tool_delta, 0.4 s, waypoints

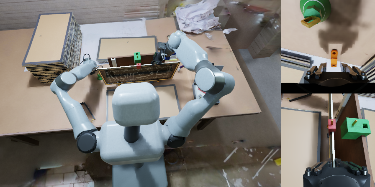R 61 899 704, -43 90 14, -10 -20 98, 10. L -474 1171 925, -25 77 58, -91 2 -42, 38. Camera 1215, -1 88 47, 100 1 0

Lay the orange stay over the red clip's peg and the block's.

R500501500500500500490 L502503506498499500501
